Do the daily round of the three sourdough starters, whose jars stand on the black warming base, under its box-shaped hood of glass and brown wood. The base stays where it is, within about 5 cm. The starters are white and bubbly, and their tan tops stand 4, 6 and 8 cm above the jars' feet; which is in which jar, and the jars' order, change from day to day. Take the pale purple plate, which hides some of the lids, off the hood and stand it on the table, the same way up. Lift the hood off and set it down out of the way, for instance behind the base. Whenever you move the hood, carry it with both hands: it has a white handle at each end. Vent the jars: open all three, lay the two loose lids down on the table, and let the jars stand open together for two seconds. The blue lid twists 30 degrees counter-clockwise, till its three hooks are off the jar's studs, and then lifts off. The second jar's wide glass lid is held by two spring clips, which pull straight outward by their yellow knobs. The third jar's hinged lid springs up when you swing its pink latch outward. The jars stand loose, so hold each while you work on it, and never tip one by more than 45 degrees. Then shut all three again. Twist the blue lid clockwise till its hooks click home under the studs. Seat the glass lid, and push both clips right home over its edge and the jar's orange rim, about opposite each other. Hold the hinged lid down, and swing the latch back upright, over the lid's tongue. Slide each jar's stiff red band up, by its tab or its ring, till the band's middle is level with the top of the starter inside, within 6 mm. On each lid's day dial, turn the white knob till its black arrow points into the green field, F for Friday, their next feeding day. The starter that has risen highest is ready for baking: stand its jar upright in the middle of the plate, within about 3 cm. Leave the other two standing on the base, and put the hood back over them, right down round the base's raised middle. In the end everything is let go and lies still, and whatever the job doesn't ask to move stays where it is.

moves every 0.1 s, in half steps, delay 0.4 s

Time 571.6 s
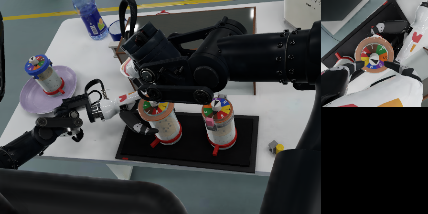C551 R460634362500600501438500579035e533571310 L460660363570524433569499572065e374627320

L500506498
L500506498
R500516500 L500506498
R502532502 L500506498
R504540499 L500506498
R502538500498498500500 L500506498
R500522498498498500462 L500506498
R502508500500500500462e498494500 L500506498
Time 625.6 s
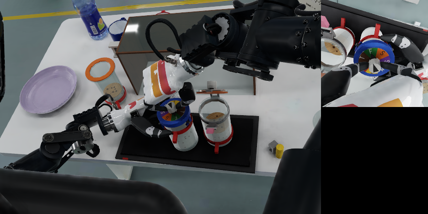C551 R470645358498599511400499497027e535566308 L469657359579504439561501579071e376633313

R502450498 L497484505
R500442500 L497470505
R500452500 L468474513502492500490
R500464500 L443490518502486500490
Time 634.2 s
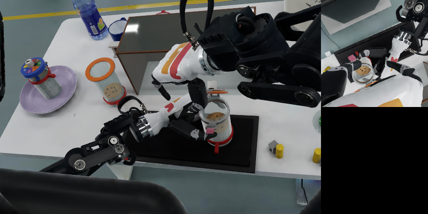C551 R479624346479598497428486568049e550549286 L492660357587525456545500589064e386637310

R537508521483554516510 L497500505
R545512527484550514507
R538510527490538510505 L500498498
R527508521493526508500 L500496492
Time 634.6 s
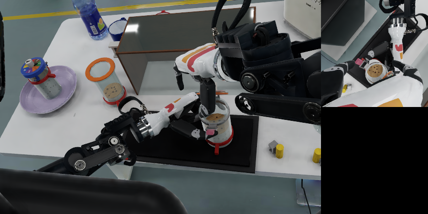C551 R486624347465593497466490593069e554552282 L492660357586525456546500589065e386637311

R513504512497512505500 L501498487e488490513
R503502503 L503500485e489490515
L501502496
L500508498
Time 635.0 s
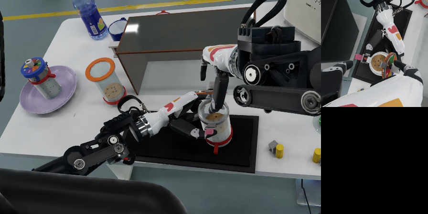C551 R493627352457590500494497600072e555553282 L491660357586525457545500589065e385636312

Re492488502 L500506498
Re492488502 L500506498
L500506500
L500506500
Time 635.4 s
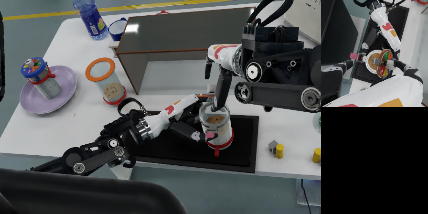C551 R494627352456590500495498600072e555553282 L492660356586524456545499589065e384635313

L500506498
L500506498
L500506498
L498506498
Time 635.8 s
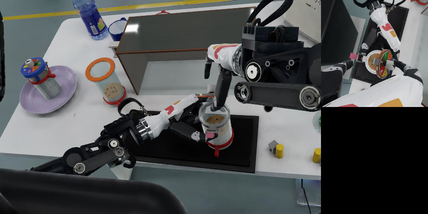C551 R493627353456590500495497600072e554552282 L492660356587524456545499589065e384635313

L498506498
L500506498
L500506498
L498506498
R490518502 L498506498
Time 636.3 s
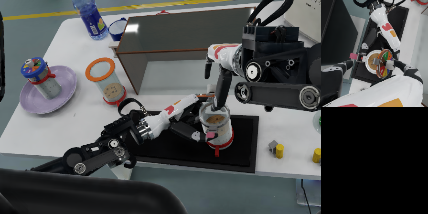C551 R494627353456590500495497600072e554552283 L492660356587524456545499589065e384635313

R482536502 L498506498
R481544486498502498505 L498506498
R484540473500502498505 L500506498
R486536462500500500506 L500506498
R491534457500500500505e490498510 L498506498
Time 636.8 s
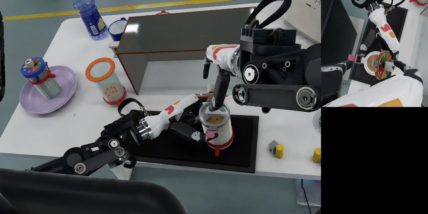C551 R492630353456590501496497600072e553553285 L492660356587524456545499589065e384635313

R493530465504500499506e488498513 L498506498
R495526475506498499505 L498506498
R496528480510498500500 L498506498
R498532482515500501500 L500506498
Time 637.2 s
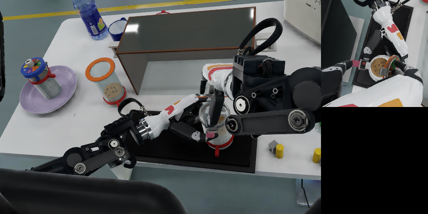C551 R489637347456590503498496600074e552555289 L492660356587524456545499589065e384635313

R497534484516498501500 L500506498
R498536488520496500500 L498506498
R501528496521492502489 L498506498
R507522503519490504489 L498506498
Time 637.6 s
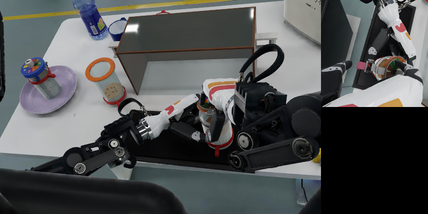C551 R488641344456589512497485599075e552559291 L492660356587524456545499589065e384635313

R506506511498488500485 L498506498
R506498511473490498489e518484470 L500506498
R504484518468486494490e508470478 L500506498
R503486516466486493493 L498506498
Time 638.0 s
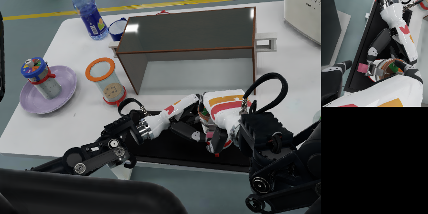C551 R488646344454586524490468594071e555568291 L492660356587524456545499589065e384635313

R503488516470480492489 L498506498
R504490518472474492492 L500506498
R503492516478476492493 L500506498
R501494516487478495500 L498506498
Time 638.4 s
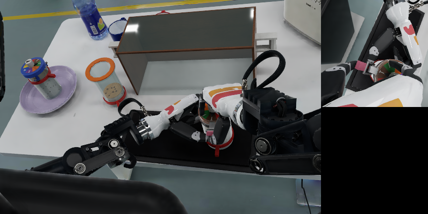C551 R488646346455589498480493598051e557567288 L492660356587524456545499589065e384635313

R500496510493488497500 L498506498
R501498506 L500506498
R501498506 L500506498
R501498506 L500506498
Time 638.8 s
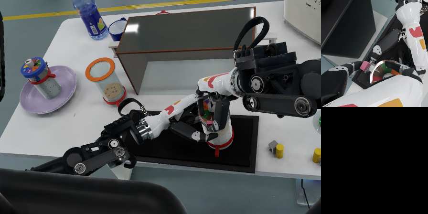C551 R488645348462589474463511592037e554563291 L492660356587524456545499589065e384635313

R501498506 L500506498
R501498506 L500506498
R501498506 L500506498
R501498506 L500506498
R501498506 L500506498
R501498504 L499506496
R501498504 L499506496
R501498504 L499506496
R502498500515514503509 L499506496498500502536
R501500496528526506509 L499506496498500502536
R501500487528528508511 L499504496500500500523
R502502479524528507511 L500498498500500498506
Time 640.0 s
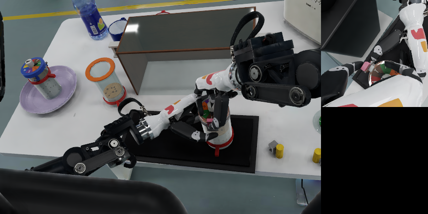C551 R488645348463589472461512591037e554563291 L492660356587524457545499589065e384635313

R509480484513510503507 L498506500506510509500e496480528
R514462487502492500500 L498512502512520516500e497468544
R517462503508470490500 L495512515519528524500
R511474506511452483500 L497516515525534531500
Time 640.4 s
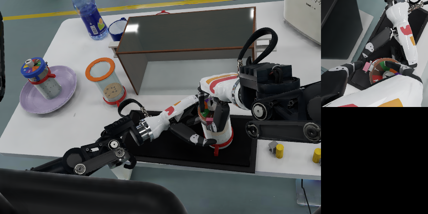C551 R489644348456590501481490598043e557564287 L492661356587525457545500589088e384634315

R517484513510444478500 L499520515527530531500
R516484517511438475500 L502526512526522527500
R512494528513436477493 L506524507521514520500
R508506537513436477493e473510549 L507518503515510515500
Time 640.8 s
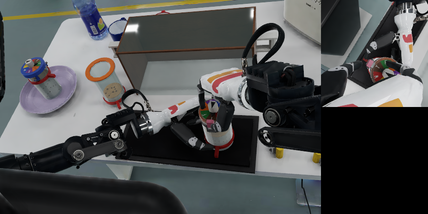C551 R490638346462592496460488591043e558562283 L491666355570545444562500578088e385629322

R503514534509440476500e467516556 L506508501508506507500
R498516531508444480500 L506498501
R497514523507456484500 L504496499
R497512517506470489500 L504496499
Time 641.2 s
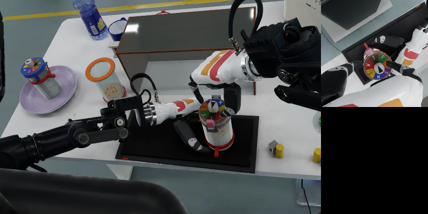C551 R493636351483598491420491559043e555560288 L490673356554564445571501570088e389623327

R499508506503486493500 L504496499
R500504502 L504496499e500492508
Le499492506
L499496504
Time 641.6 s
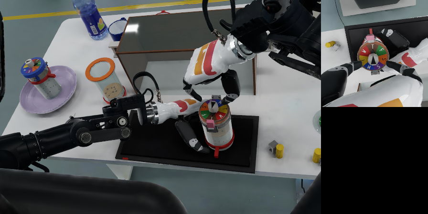C551 R492639355497600493405499530043e549562297 L491673357553565445571500570088e390623328

hold
hold
hold
hold
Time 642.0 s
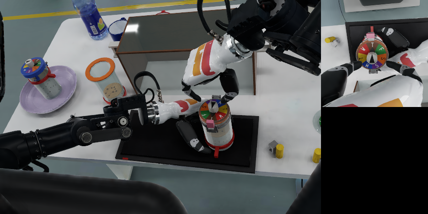C551 R492639356498600493404500528043e547562298 L491672357553565445572500570088e390622328

hold
hold
R501512496 L499502496
R502522489 L500502492
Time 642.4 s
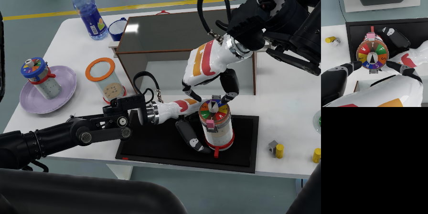C551 R492639356498600493404500528043e547562298 L491673356553564445572500570089e390622328

R501526487 L499504494
R501524494 L500504498
R500514498500498502461 L500504498500500502460
R500504498500498502461 L500502498500500502460
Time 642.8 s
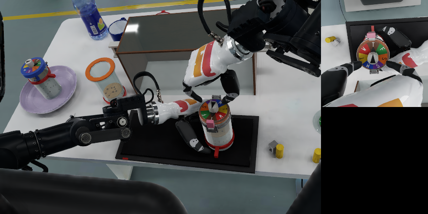C551 R492641355499600493404501529043e548563298 L491672356553564445572500570089e390622328

R500500500500500500486 L499502496500500500460
R500500502500500500486 L499502496500500500460
R500500502500500500486 L499502496500500500460
L499502496500502500460
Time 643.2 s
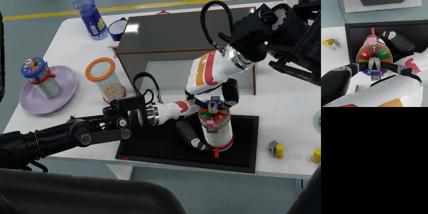C551 R493644354498600493404500528019e548565298 L491673356553565446571500570071e390622328

R500500502500520500490
R500500502502538500490
R502498502502550500490
R502498502502558500490
